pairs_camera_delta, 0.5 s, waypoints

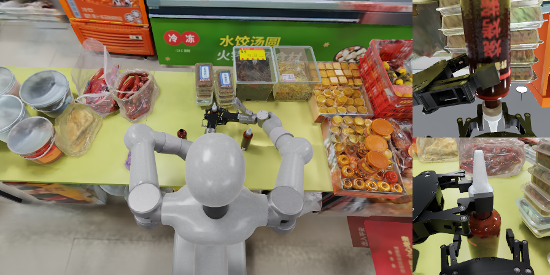R 55 -119 1372, -94 -10 33, 25 -85 46, 69. L 42 -151 1306, 15 -87 47, -99 -14 7, 27. Camera 1258, 1 -48 -88

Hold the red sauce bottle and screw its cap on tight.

R: position x=-8 y=+0 z=+3 rotation rx=-0.1 ry=-0.2 rz=+0.0 grip=+2 | L: position x=+0 y=+4 z=+7 rotation rx=-0.1 ry=+0.0 rz=+0.1 grip=-18
